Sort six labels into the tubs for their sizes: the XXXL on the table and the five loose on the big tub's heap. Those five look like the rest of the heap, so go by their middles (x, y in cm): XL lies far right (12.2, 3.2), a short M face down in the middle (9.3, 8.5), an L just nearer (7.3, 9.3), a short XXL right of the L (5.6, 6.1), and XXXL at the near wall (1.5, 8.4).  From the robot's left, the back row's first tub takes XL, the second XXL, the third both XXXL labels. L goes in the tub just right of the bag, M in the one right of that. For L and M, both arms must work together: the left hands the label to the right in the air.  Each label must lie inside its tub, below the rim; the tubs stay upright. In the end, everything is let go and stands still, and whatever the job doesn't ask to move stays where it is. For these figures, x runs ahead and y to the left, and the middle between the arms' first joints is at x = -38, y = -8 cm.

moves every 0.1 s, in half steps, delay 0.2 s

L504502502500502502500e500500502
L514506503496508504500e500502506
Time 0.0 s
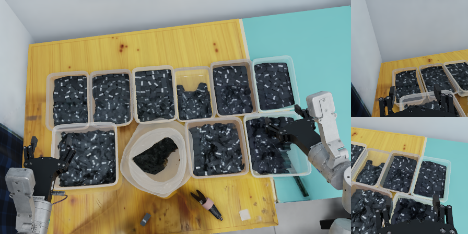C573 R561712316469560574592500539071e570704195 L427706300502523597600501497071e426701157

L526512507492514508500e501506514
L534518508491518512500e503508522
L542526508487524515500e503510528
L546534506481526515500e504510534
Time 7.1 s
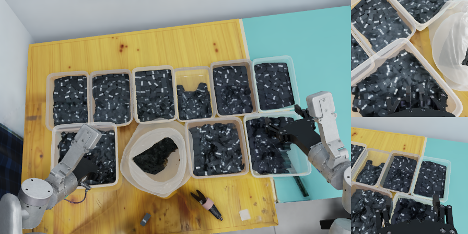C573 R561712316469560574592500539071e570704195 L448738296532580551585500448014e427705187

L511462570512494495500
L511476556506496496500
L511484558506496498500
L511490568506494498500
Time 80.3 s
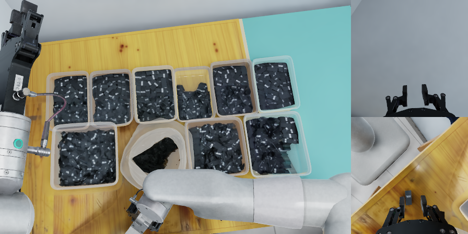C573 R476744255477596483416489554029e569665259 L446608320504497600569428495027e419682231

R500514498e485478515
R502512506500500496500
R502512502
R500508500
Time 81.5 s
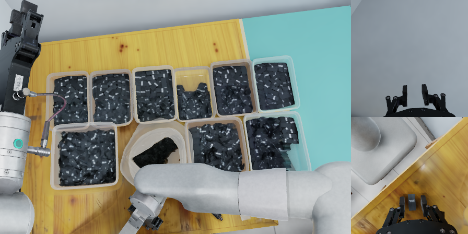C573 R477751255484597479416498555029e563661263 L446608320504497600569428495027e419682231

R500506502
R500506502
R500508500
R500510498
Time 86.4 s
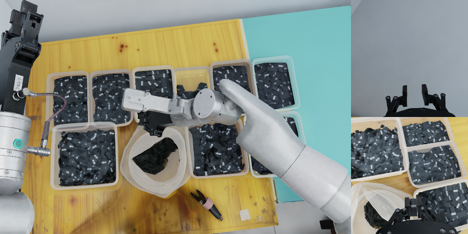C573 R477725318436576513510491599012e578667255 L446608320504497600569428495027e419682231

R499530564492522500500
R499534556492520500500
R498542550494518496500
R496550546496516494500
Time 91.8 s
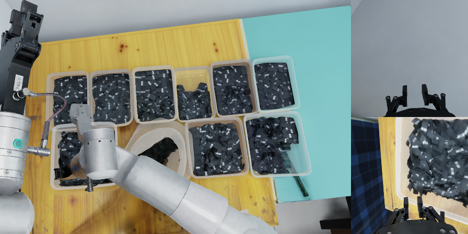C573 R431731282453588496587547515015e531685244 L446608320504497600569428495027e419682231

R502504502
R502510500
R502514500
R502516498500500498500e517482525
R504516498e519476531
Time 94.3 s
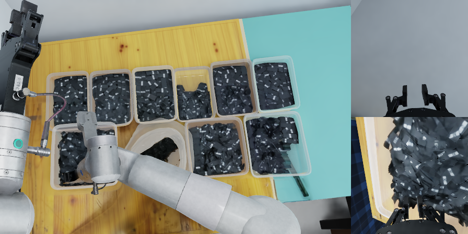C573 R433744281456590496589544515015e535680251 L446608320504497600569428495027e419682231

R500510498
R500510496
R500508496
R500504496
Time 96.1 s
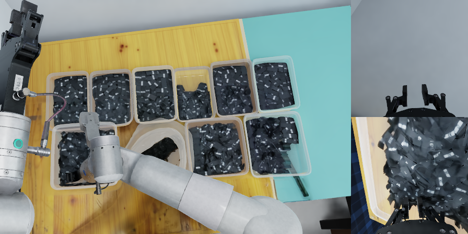C573 R435746281457590496589543516015e536680251 L446608320504497600569428495027e419682231

R517496511
R517496511
R510486508
R504478506
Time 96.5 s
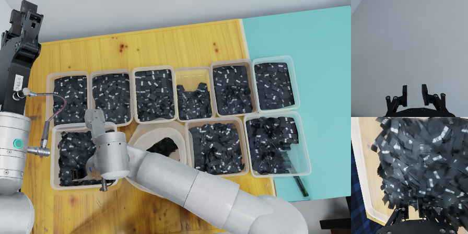C573 R438746283457590496589543516015e539680251 L446608320504497600569428495027e419682231

R498478504510502490500
R500484506521506477500
R502486502523504477512
R510488502519502481513
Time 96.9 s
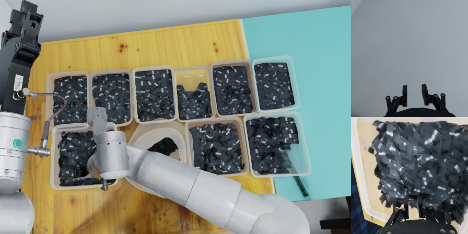C573 R440744284463593500592537515015e539679252 L446608320504497600569428495027e419682231

R518492507515502483509e499476518
R514492503513502487516e499470522
R515490511514502489514
R514492509510502492510
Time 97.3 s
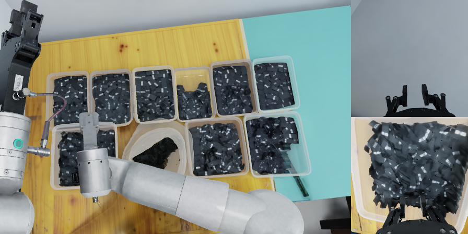C573 R443743284476596512596522517029e536677253 L446608320504497600569428495027e419682231

R512494507510502492500
R510494506510502492500e495476514
R506494504508502492500e495472516
R504492508506500496500
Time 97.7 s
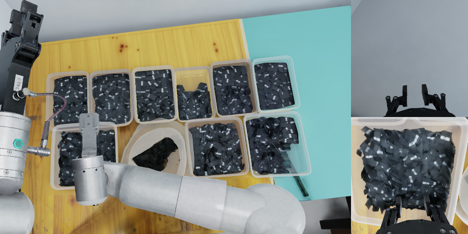C573 R446742285483597519598514517040e536674255 L446608320504497600569428495027e419682231

R500494504
R500496502
R500496502
R500496502
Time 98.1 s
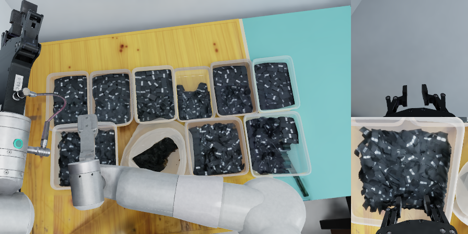C573 R447742285486597522598511517041e535672257 L446608320504497600569428495027e419682231

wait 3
R500504498502500496500
R500510496504500492500
R500512494506500492500
R500512496506500492500
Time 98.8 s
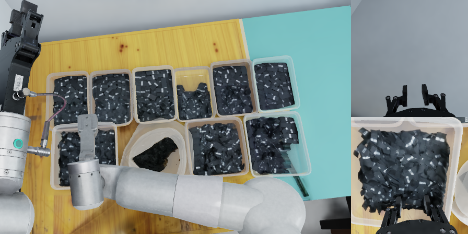C573 R447742286487597523598509517041e534671257 L446608320504497600569428495027e419682231

R502514494506500490500e478484503
R500514492506500490500e476482503
R498506500504498494500
R498506502
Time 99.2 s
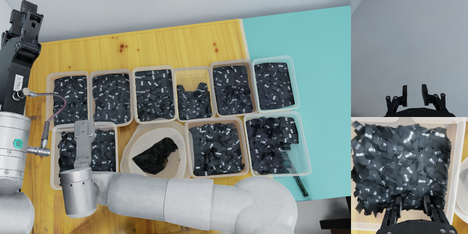C573 R447745284494596526599502516041e531670256 L446608320504497600569428495027e419682231

R500508502
R500508500
R500508498
R500508498
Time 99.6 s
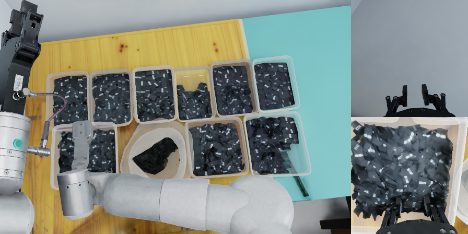C573 R447746285495596527599500517041e529669256 L446608320504497600569428495027e419682231

R500510498
R500510498
R500500500
R500500500
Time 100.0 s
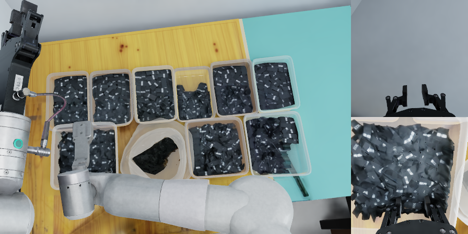C573 R447747285495596527599501517041e529669256 L446608320504497600569428495027e419682231

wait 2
R500502500500500500494
R500502500500500500494
R500502500500500500485
R500502500500500500488
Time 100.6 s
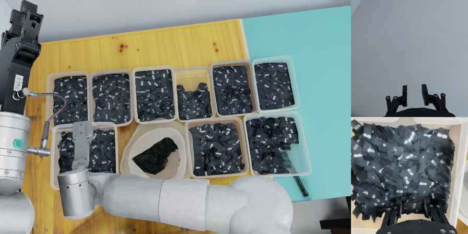C573 R447747285495596527599500517038e529669256 L446608320504497600569428495027e419682231

R500502500500500500492
R500502500500500500493
R500502500500500500493
R500502500500500500493
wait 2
R500458508501500514490
R501416516501500526490
R514406539507498528490
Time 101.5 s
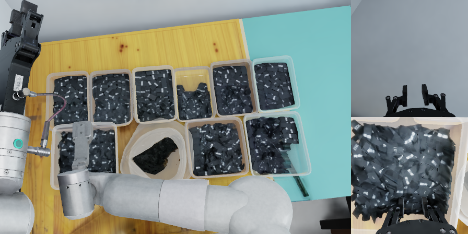C573 R447746285493596527598502517032e530669257 L446608320504497600569428495027e419682231

R522418549511494524490
R535446558515492513490
R541464566518490507490
R537476556518492503490
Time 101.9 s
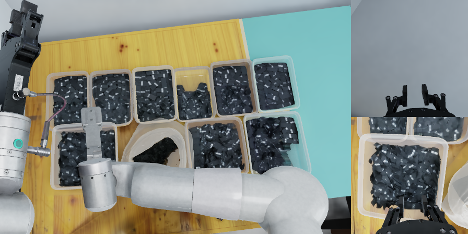C573 R449731291477592530596517521032e544666261 L446608320504497600569428495027e419682231

R539484556518490501490
R539488558520488501490
R545490564520490499490
R543490562520490499490e544474506
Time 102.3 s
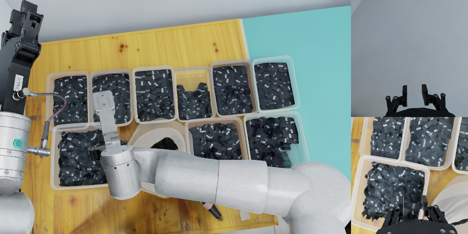C573 R456727303471587540594517531032e554663263 L446608320504497600569428495027e419682231

R543488564522488499490e544476502
R545488564522488499490
R545490562520490499490
R545490562520490499490
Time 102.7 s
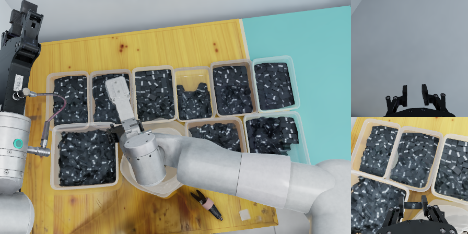C573 R464726315467580550590511541032e563659263 L446608320504497600569428495027e419682231

R545490562520490499490
R545500564516492499490
R543508566514492499490
R537510556512494497504
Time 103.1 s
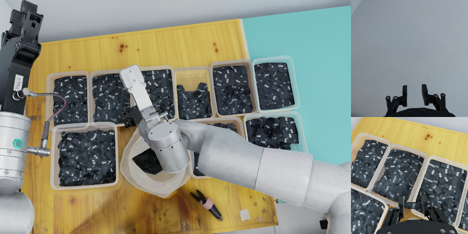C573 R472725327463573557587505550032e570657263 L446608320504497600569428495027e419682231

R532522553506498496490e500510496
R524534553500498496493e488516499
R522540545498498498493
R516542541496500498493
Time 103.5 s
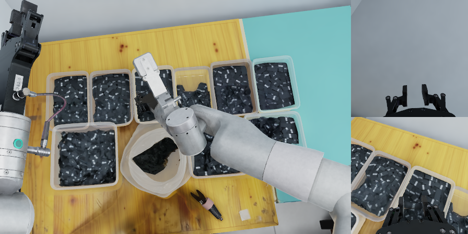C573 R479729338462570560584500554032e571657262 L446608320504497600569428495027e419682231

R516550543494500496490
R514554541494500494490
R507542526
R498532508
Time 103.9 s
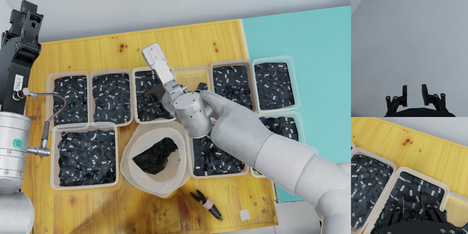C573 R483739347463573557584501554032e567659263 L446608320504497600569428495027e419682231

R494516498500500500514
R496504498500500500511
R496496500500500500508
R498496502
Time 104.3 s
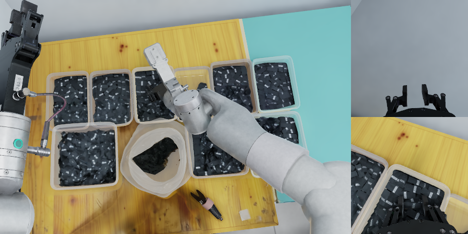C573 R484744349464575556584500554037e562661263 L446608320504497600569428495027e419682231

R498496502
R498496502
R498484500
R498472500
R500446502
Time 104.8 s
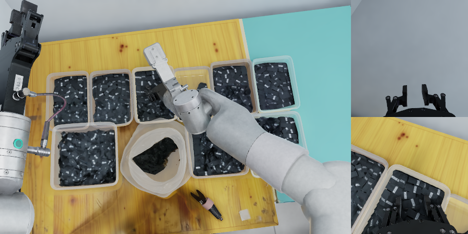C573 R484744349464575556584500554041e562661263 L446608320504497600569428495027e419682231

R500426504e528484501
R500414506e530484499
R500416504
R500450504
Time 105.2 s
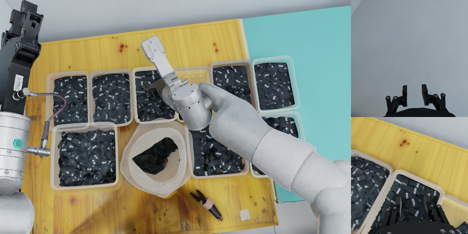C573 R483734348465575556584500554041e566658263 L446608320504497600569428495027e419682231

R500478506
hold
hold
hold
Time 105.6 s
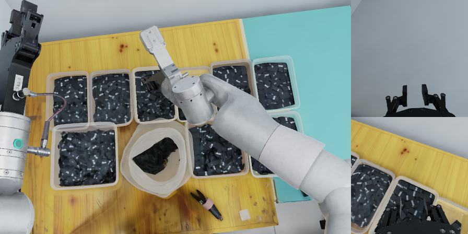C573 R483725349464575556584500554041e568656264 L446608320504497600569428495027e419682231

hold
hold
hold
hold
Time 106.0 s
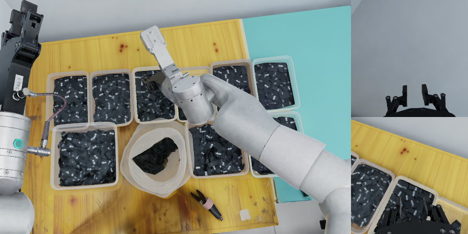C573 R483725349464575556584500554041e568656264 L446608320504497600569428495027e419682231

hold
hold
hold
hold
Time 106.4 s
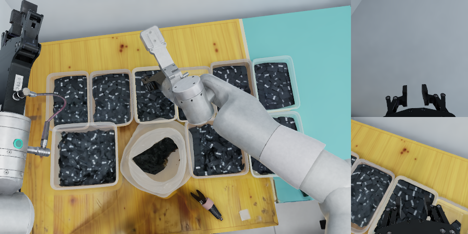C573 R483725349464575556584500554041e568656264 L446608320504497600569428495027e419682231

hold
hold
hold
hold
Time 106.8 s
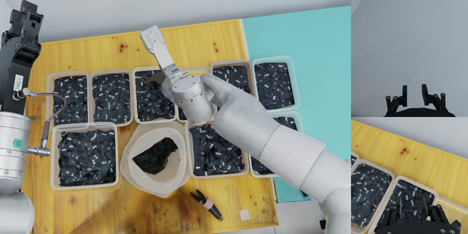C573 R483725349464575556584500554041e568656264 L446608320504497600569428495027e419682231

done
